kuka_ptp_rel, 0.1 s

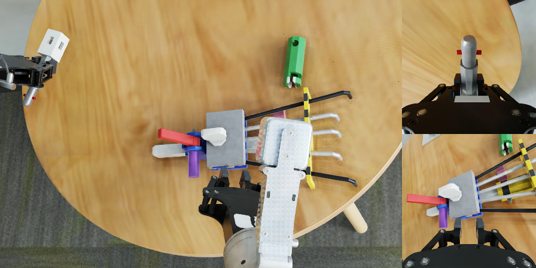R joints 45 39 -83 -103 103 -7 -43, 449 -35 62, 65 35 -68, -2 -88 -47, 18. L joints -84 34 121 -60 73 -30 -8, 608 260 56, 48 -12 -87, 29 96 3, 16. Camera 309 -208 715, 28 31 -91, 10 -95 -29

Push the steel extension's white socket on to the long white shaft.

R: PTP_REL {A1 2.27, A2 -0.13, A3 0.25, A4 0.49, A5 2.49, A6 4.15, A7 -2.72}
R: GRIP(17.4)
L: PTP_REL {A1 -0.81, A2 0.01, A3 1.27, A4 -0.88, A5 2.92, A6 0.11, A7 3.00}
L: GRIP(0.0)
